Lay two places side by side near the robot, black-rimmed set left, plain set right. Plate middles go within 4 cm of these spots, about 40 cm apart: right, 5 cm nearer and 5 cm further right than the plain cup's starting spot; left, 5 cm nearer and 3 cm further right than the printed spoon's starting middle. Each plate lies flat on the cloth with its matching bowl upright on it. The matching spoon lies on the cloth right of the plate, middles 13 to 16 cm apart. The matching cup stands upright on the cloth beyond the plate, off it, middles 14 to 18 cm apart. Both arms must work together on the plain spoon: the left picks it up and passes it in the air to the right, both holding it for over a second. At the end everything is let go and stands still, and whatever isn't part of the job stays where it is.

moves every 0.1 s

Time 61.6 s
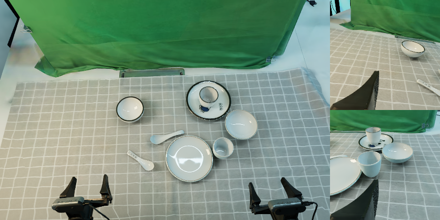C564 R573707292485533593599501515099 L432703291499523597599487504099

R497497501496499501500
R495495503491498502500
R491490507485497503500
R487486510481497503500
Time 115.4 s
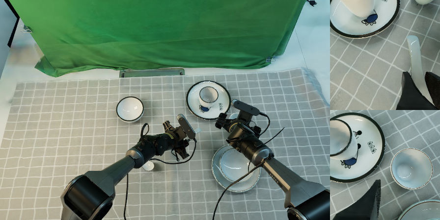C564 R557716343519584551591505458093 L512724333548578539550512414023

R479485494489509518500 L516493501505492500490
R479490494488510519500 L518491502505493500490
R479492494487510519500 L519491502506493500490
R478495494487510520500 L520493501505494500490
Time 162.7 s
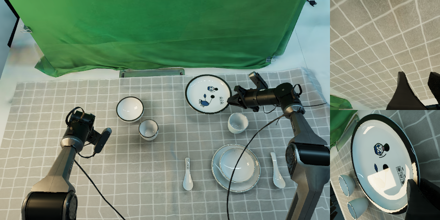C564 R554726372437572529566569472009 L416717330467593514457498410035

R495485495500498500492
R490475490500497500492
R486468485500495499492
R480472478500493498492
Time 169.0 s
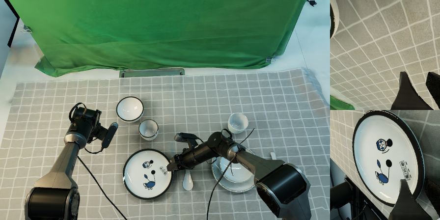C564 R496734306433572483570569517028 L425718334477596516460506409030

R512465503 L538502518505497487500
R515465504 L539502519506497487500
R519470499 L539502519506497486500
R521475494 L539502520506497486500
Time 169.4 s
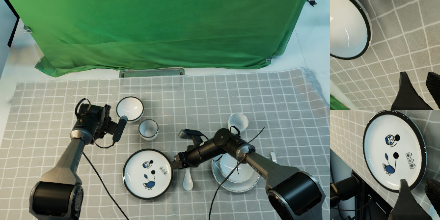C564 R499726305432572483570570518028 L435719339488597520463514408030

R522480490 L536501519505497487500
R520484489 L532500517505498489500
R518486491 L528500514504498490500
R513490495 L519500510504498493500
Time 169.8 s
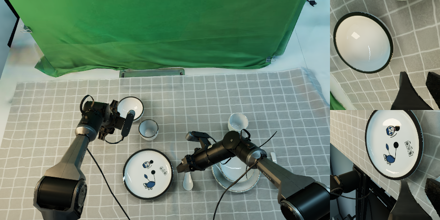C564 R505720301432572483569570518028 L445719345500597524468523408030

R508494499 L516500508503498495500
R506496501 L515499508503499495500
R505497502 L515499508503499495500
R505496502 L514499508503499495500
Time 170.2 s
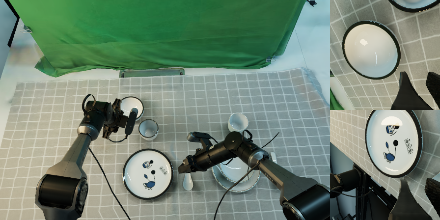C564 R506720301432572483569570518028 L448720346504597526470526408030

R504496502 L513499507503499496500
R503497502 L513499507502499496500
R502499501 L513499507502499496500
L510498506502499496500
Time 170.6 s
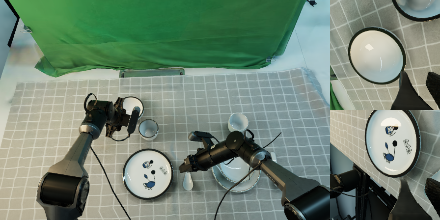C564 R507719301432572484570570518028 L451720348507596527471528408030

L508498504502499497500
L505498504
L504498503
L504498503
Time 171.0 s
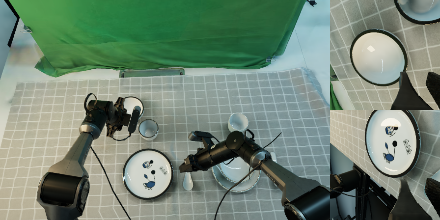C564 R507719301432572484570570518028 L452720348508596527472528408030

L504499503
L503499502
L502499502
hold
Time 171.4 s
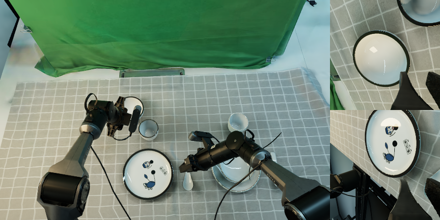C564 R507719301432572484570570518028 L452719349509595528473530409030

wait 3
L501509503
L502517506
L502518506
L502518505
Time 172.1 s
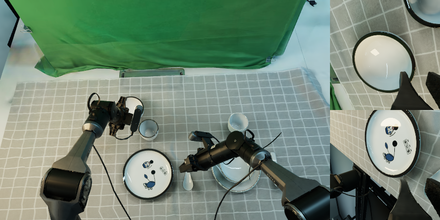C564 R507719301432572484570570518028 L453723351509595529473530409030

L501516503
L501515501
L501513500
L500513499
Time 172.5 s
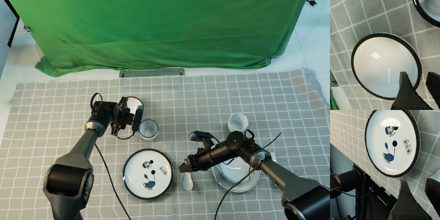C564 R507719301432572484570570518028 L453727353509595530473531409030

L500513499
L500513499
L500512498
L500509497
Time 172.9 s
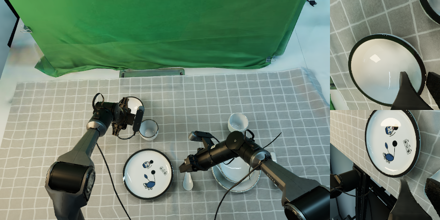C564 R507719301432572484570570518028 L454730354509595530473531409030

L499506497
L499504496
L499504496
L499504496
L499504496
L499503496
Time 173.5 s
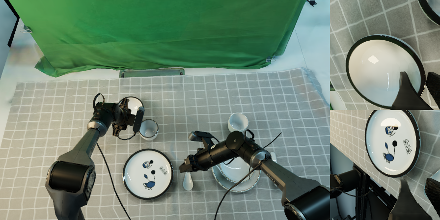C564 R507719301432572484570570518028 L454731353509595529473530409030

L499502498
hold
hold
hold
